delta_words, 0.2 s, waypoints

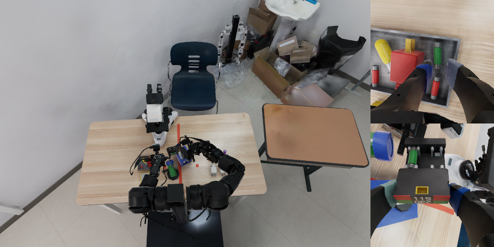R -60 1206 523, -76 61 22, -30 -63 71, 54. L -218 1345 519, -24 89 39, 96 18 20, 15. Camera 1380, -2 86 50, 100 2 0

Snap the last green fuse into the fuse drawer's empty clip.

R right 0 tipaway 0 close 41 L left 2 down 7 away 2 tipaway 0 close 1
